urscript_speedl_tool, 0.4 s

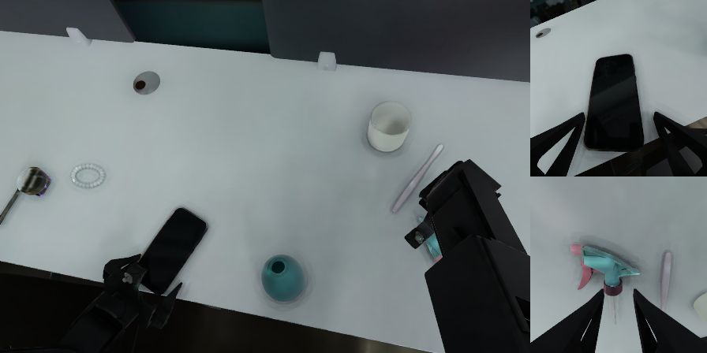R 238 783 233, 4 100 3, -62 0 78, 40. L -309 809 146, 34 62 71, 83 16 -54, 98. Camera 830, -11 92 39, 99 12 0

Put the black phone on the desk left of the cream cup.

speedl(in_tool([0.006, 0.003, 0.034, 0.00, -0.01, 0.00]), a=5) # right
rq_move(153) # right
speedl(in_tool([-0.017, -0.026, 0.012, -0.16, 0.01, -0.18]), a=5) # left
rq_move(0) # left
